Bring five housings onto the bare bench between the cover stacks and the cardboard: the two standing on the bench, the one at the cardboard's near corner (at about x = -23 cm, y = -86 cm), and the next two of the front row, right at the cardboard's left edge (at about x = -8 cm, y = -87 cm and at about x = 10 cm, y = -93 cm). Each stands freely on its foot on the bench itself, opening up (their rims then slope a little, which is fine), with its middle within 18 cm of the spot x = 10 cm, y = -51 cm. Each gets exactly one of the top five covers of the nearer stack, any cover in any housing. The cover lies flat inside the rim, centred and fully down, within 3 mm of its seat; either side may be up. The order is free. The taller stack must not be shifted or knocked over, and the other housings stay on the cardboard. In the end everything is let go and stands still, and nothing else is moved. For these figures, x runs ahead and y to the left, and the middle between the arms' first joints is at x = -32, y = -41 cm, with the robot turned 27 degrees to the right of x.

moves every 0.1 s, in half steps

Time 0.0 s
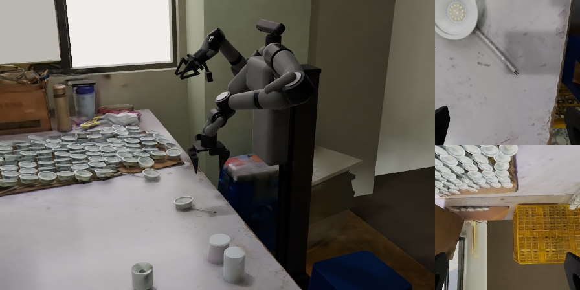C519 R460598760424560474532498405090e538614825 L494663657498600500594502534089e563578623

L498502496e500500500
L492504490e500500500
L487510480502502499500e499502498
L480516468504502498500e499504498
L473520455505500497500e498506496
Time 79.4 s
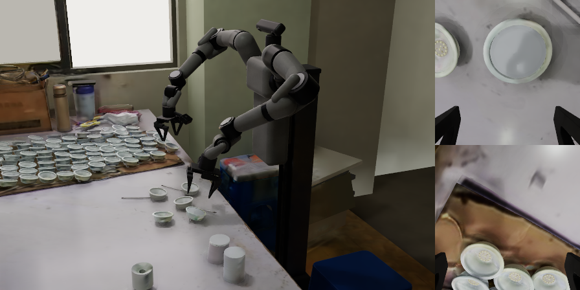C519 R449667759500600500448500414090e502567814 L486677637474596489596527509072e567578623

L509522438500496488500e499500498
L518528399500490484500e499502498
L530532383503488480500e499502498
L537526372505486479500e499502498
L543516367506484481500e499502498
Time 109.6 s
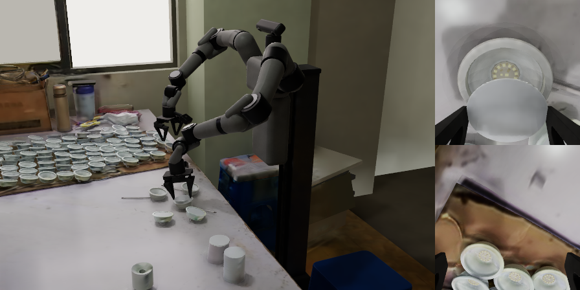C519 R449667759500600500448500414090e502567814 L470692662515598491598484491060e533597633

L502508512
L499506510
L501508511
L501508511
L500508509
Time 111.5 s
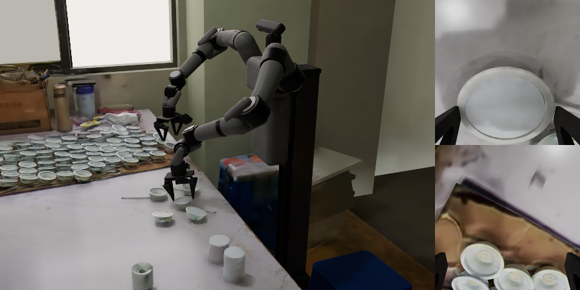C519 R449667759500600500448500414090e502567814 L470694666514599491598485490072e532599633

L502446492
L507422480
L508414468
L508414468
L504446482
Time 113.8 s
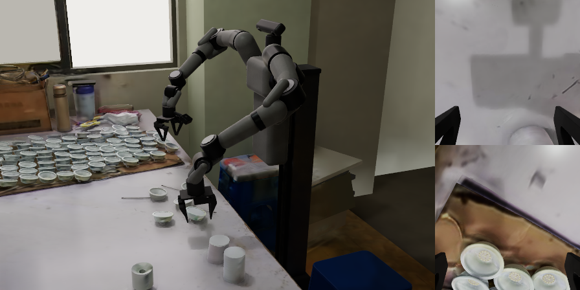C519 R449667759500600500448500414090e502567814 L490684603507600502598492519072e558583622

L598482342496474514500e554476495
L581478381495480512500e542478498
L547484428495488507500e524486498
L515492469497494504500e509496500
L499498494
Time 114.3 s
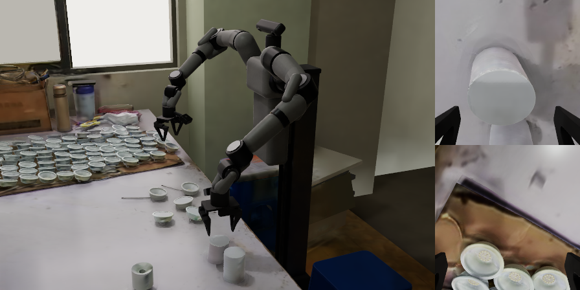C519 R449667759500600500448500414090e502567814 L505681581502600500595498532072e567579621

L495498498
L495498498
L493498499
L495498498
L494498497
L495498498
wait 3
L499510498
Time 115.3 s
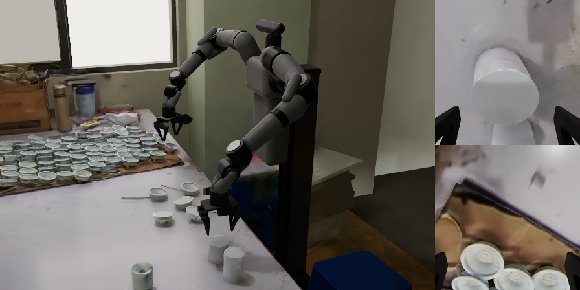C519 R449667759500600500448500414090e502567814 L504681581501600500595499532072e566579621

L500518496
L500522496
L502518495
L500508496
L500506496
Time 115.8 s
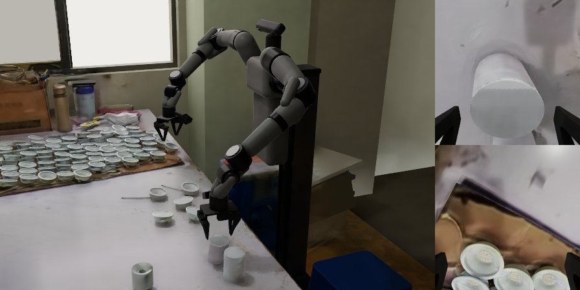C519 R449667759500600500448500414090e502567814 L504684581501600501595499532072e565582621

L502508495
L503510494
L503510494
L501510493
L502506495
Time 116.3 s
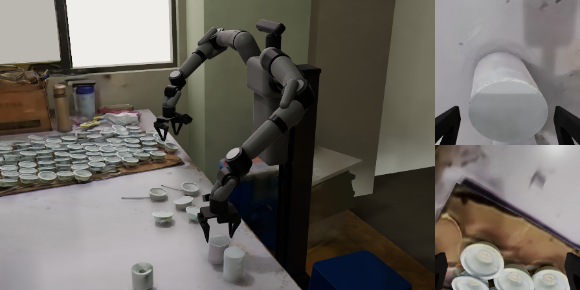C519 R449667759500600500448500414090e502567814 L504686580500600500595499532072e564583621

L501502497
hold
hold
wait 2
L502500499500502500495
L502500499500502500495
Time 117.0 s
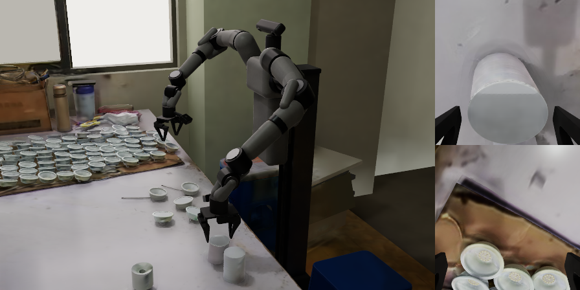C519 R449667759500600500448500414090e502567814 L504686580501600500595499531069e564583621

L501500497500500500490
L501500497500500500492
L500500500500500500495
hold
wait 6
L502502499500500500514
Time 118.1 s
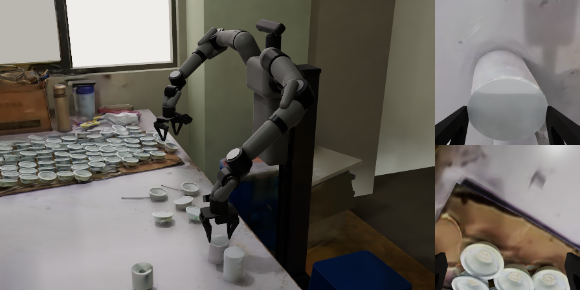C519 R449667759500600500448500414090e502567814 L504686580500600500595500531062e564583621

L502502499500500500514
L501500502500500500508
hold
hold
hold
L501500497
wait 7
L500500500500500500495
L500502500500500500495
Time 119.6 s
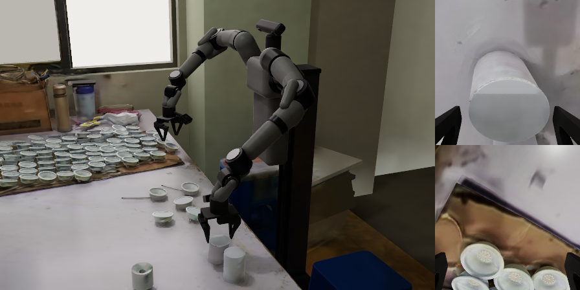C519 R449667759500600500448500414090e502567814 L504687580500600500595500531071e564583621

L500500500500500500490
L500500500500500500492
L500500500500500500495
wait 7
L500496500
L500492500
L500486504
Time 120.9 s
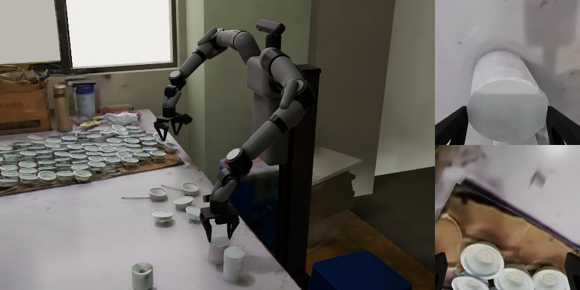C519 R449667759500600500448500414090e502567814 L504686580500600500595500531060e564583621

L501480506
L496478518
L496482530
L490490553502504499500
L485494565503506501500
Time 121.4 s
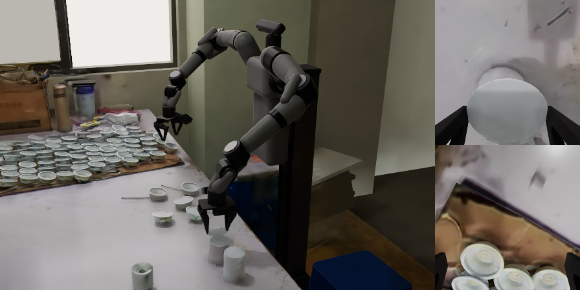C519 R449667759500600500448500414090e502567814 L502683588500600500596500529060e567579622

L483496561501506502500
L483496560499506503500
L483496564499508503500
L481498570501510502500
L489498538
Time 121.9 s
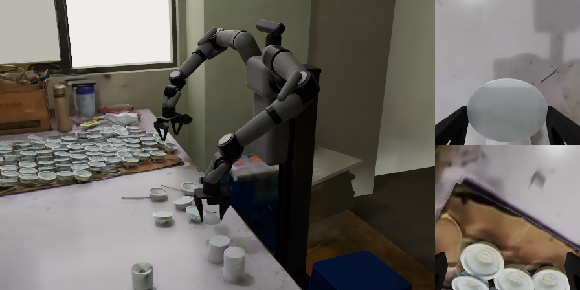C519 R449667759500600500448500414090e502567814 L497682605499600501598501522060e567577622

L489498538499506503500
L482500555499510503500
L479500578502514504500
L486500544501508502500
L485498543501508502500
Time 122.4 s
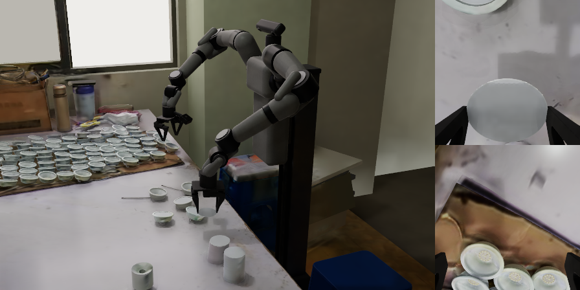C519 R449667759500600500448500414090e502567814 L494682617496600502599503514060e567577622

L482500555499512503500
L478500576502516504500
L474500582502516504500
L478500572500514504500
L477500574500516504500
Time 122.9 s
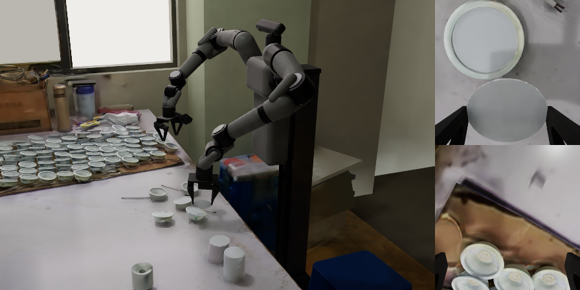C519 R449667759500600500448500414090e502567814 L489682631494600502600506504060e564578623

L477500574502516504500
L478498576502516504500
L480500575499514503500
L489502547500508500500
L488500550503510501500
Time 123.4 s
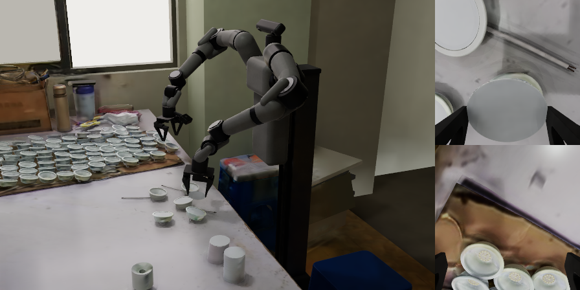C519 R449667759500600500448500414090e502567814 L483682649490599504599510491060e558582623

L485500556501512502500
L480500577501516502500
L482500583501516502500
L480500577501512502500
L480500577501512502500
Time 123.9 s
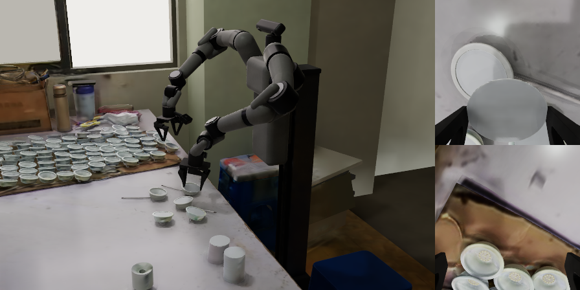C519 R449667759500600500448500414090e502567814 L478682665488599505597513481060e551587624

L481500579501512502500
L484502579502512499500
L487502568500510500500
L492512561500508500500
L498520551500506500500
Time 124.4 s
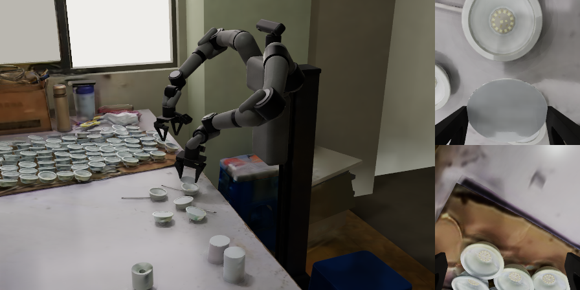C519 R449667759500600500448500414090e502567814 L473682682486599507595516472060e543592628

L500518546502506499500
L505524529
L506526519
L509524516
L508520514
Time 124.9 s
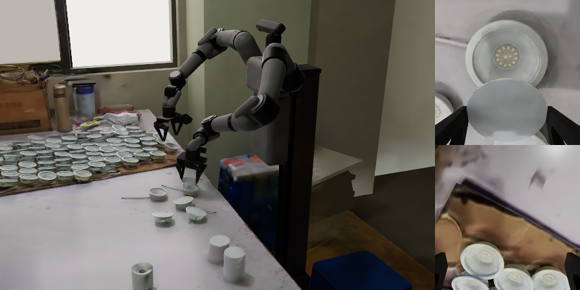C519 R449667759500600500448500414090e502567814 L474686688487599508594515470060e539597630

L503516510
L502514508
L505512509
L505512509
L504514507
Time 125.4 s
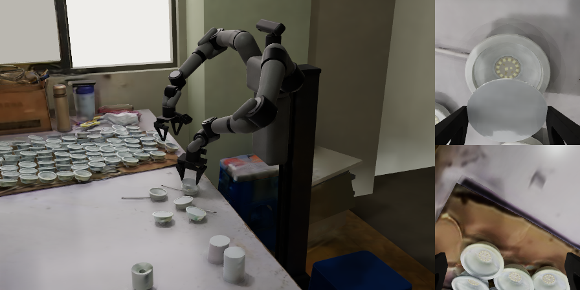C519 R449667759500600500448500414090e502567814 L474689691487599508594515470060e537599631

L505512504
L505508502
L503506501
L502504499
hold
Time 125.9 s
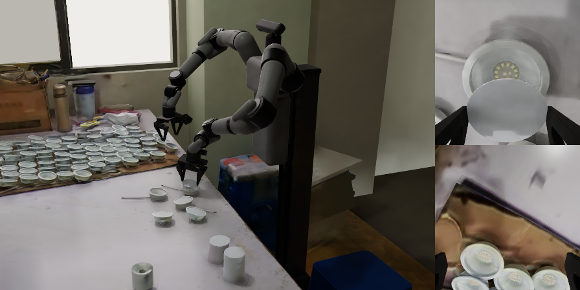C519 R449667759500600500448500414090e502567814 L475690691487599508594515470060e537600632

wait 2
L497510504498500501500
L496516509
L498514513497502499500
L498508513
L499506510
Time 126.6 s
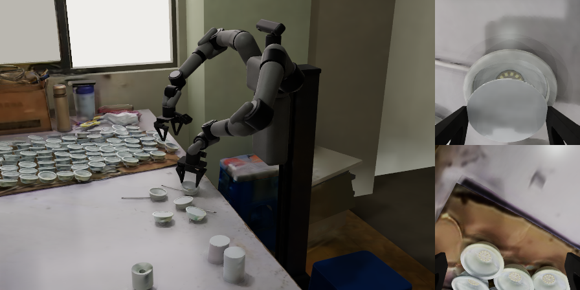C519 R449667759500600500448500414090e502567814 L473693693486599506594515470060e535603633

L503508510
L507510508
L505508509
L502508508
L501504506
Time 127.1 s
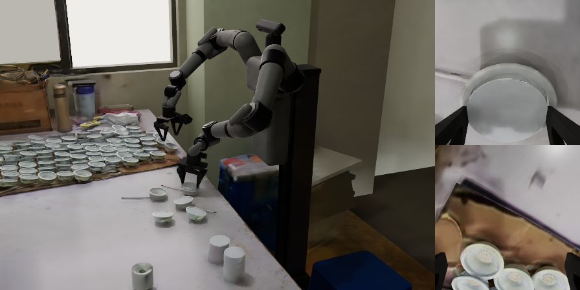C519 R449667759500600500448500414090e502567814 L474695695487599506594515470060e534604634

L502502504
hold
hold
hold
L501500502500500500514
L501500502500500500514
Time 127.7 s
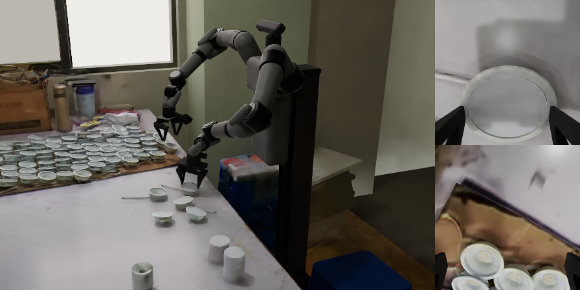C519 R449667759500600500448500414090e502567814 L474695695487599506594515470068e534604634

L501500502502500499508
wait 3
L502486499
L504472498
L506436485
L506404469
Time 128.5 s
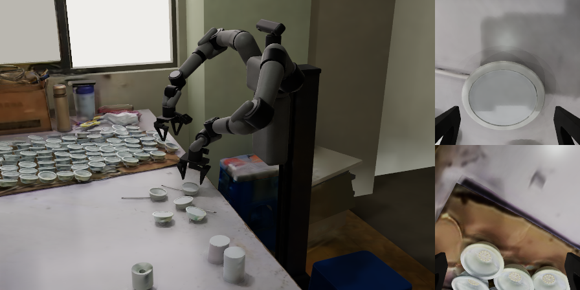C519 R449667759500600500448500414090e502567814 L476688695488599507594514469072e536600632

L500388459
L499390457
L502436474
L500476487
L504500500
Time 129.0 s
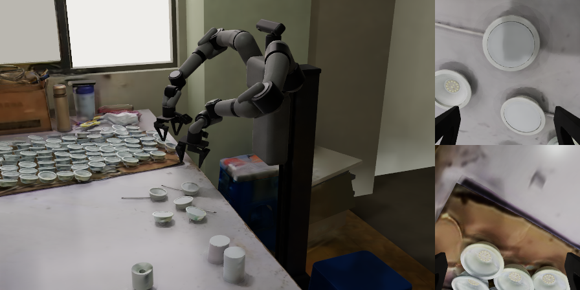C519 R449667759500600500448500414090e502567814 L475670689485599506594516470072e542587628

L504502500
L504502500
L504500500
L504500500
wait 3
L497506486499498498500e502500499
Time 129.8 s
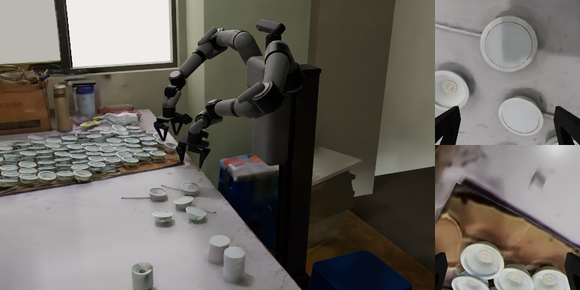C519 R449667759500600500448500414090e502567814 L476670689487599506594515470072e542587628

L490520448498492496500e512498493
L484540392495482491500e526498488
L484552333492472490500e539496483
L499556293493466488500e548492480
L522554265497462486500e554488482
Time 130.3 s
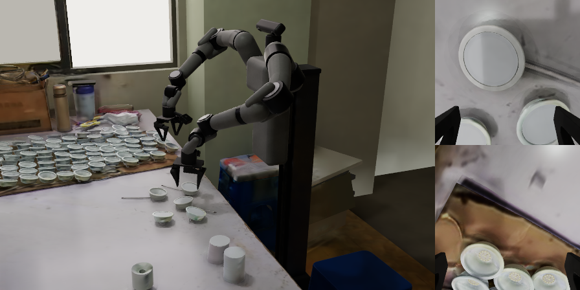C519 R449667759500600500448500414090e502567814 L475681654496600502599504487072e550586625

L546542247498458488500e557486483
L573524246498456492500e559482486
L594506259497458495500e556480490
L603490284497460499500e549478494
L596476322496466502500e541480496
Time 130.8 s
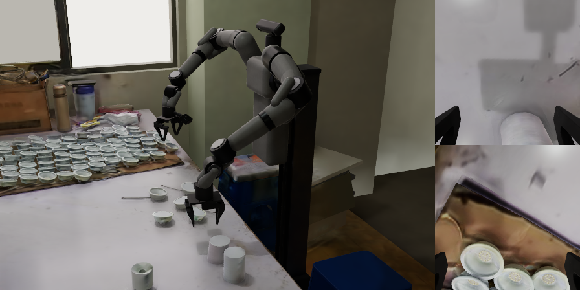C519 R449667759500600500448500414090e502567814 L496684595502600501597498522072e562581622

L577474369497476504500e530484497
L545480423497486504500e515490499
L514494472499494503500e504498500
L496500497
L490500503
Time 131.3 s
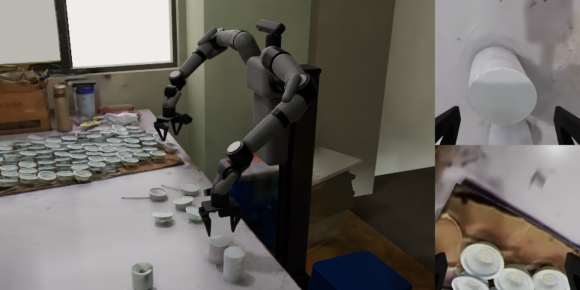C519 R449667759500600500448500414090e502567814 L506681581502600500595498532072e566579621

L489498501
L489498501
L492498502
L495500503
hold
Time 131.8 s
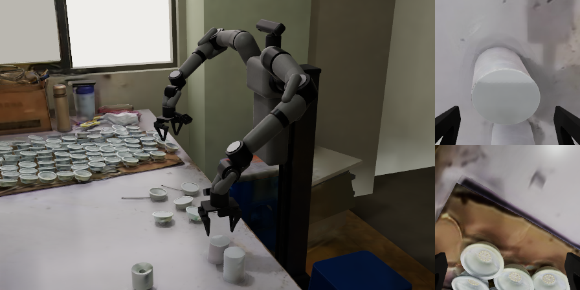C519 R449667759500600500448500414090e502567814 L505681581501600500595499532072e566579621

hold
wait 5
L501508497
L500516496
L502520495
L508518493
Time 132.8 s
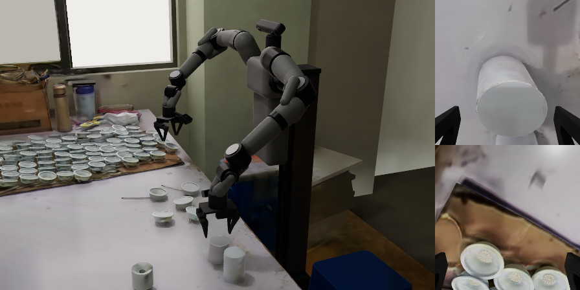C519 R449667759500600500448500414090e502567814 L503684582500600501595500532072e565581621

L508510493
L507508492
L506510490
L509512491
L507512492
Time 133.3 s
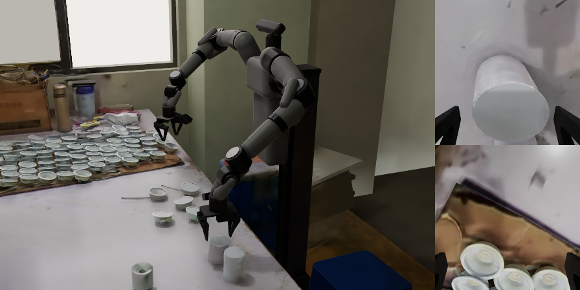C519 R449667759500600500448500414090e502567814 L504686581500600501595500532072e564583621

L507510492
L505506493
L506504494
L506502494
L506502494
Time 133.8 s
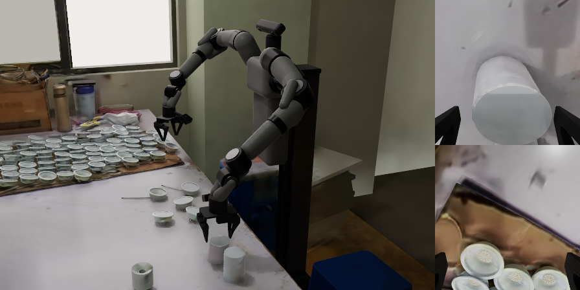C519 R449667759500600500448500414090e502567814 L504687581500600501595500532072e564583621

L508502493
L506502494
L504500498499500498495
L502500499500500500495
L500500500500500500490
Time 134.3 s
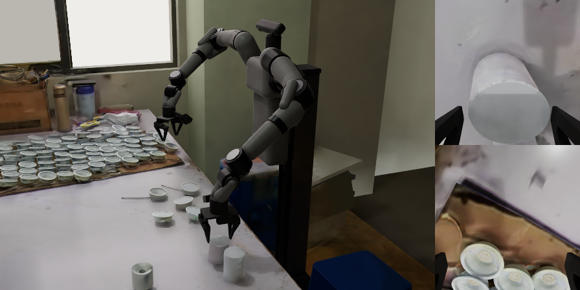C519 R449667759500600500448500414090e502567814 L504687580500600500595500531066e564583621

L500500500500500500492
L500500500500500500495
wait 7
L500496500
L500492500
L499486503
L500480504
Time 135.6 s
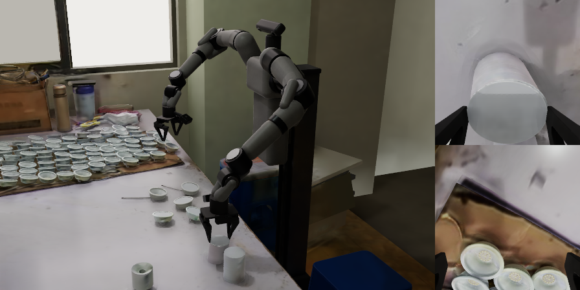C519 R449667759500600500448500414090e502567814 L504686580500600500595500531060e564583621

L491478516
L489482529
L477492549
L469498560500502500500
L466498562
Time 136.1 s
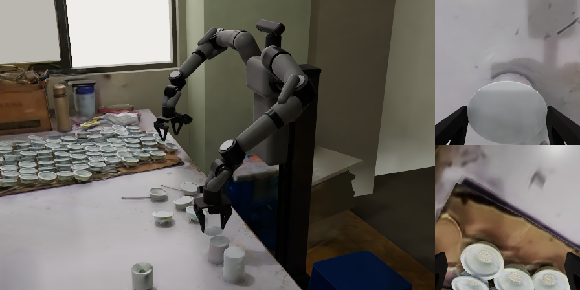C519 R449667759500600500448500414090e502567814 L499682587500600499595500531060e565580621

L463502566501504502500
L459500566
L457500567501502502500
L472500545
L475502546501504502500
